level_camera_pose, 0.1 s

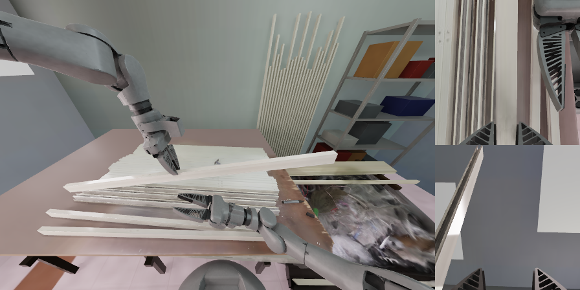R -138 413 258, -95 -31 4, -4 0 -100, 43. L -166 342 351, 20 98 -1, -5 0 -100, 17. Base. Camera 652, 0 54 84, 100 0 0
R466603315405469504496500400043 L458585338520598499495500400017 B500500500

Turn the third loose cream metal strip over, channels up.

R465603318405469504495501400044 L459584337520598499495500400000
